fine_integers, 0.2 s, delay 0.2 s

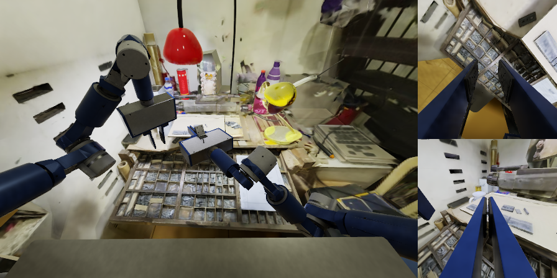R 554 71 168, 85 49 -18, 49 -87 -2, 1. L 502 189 155, 10 9 -99, 66 -75 0, 30. Base. Head 0 42. Camera 113 -2 513, 75 0 -67, 0 -100 -1
55442,7128,16836,-21142,-5445,-17544,136,50223,18887,15458,-28881,-10830,-1995,2960,0,0,0,2,7319

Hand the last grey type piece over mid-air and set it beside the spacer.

56780,5569,16793,-21538,-5171,-17454,0,50231,18892,15462,-28874,-10827,-2011,2998,-2,1,-3,1,7308
